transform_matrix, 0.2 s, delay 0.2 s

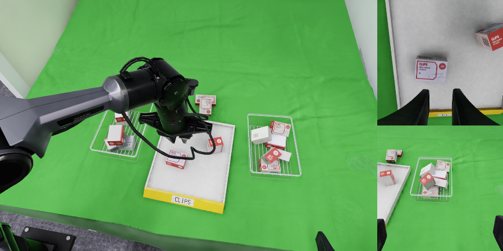R 103 -284 267, 85 13 -51, 14 -99 0, 100. L 307 31 140, 7 -6 -100, -7 -100 6, 20. Camera 12 -38 689, 51 8 -85, 15 -99 0
right matrix: 0.510 0.144 0.848 0.103 0.070 -0.990 0.126 -0.284 0.857 -0.004 -0.515 0.267; gripper: 0.100
left matrix: 0.995 -0.069 0.074 0.307 -0.064 -0.996 -0.063 0.031 0.078 0.058 -0.995 0.140; gripper: 0.020

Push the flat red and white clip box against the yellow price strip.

left matrix: 0.998 -0.058 0.009 0.300 -0.057 -0.998 -0.022 0.004 0.011 0.021 -1.000 0.100
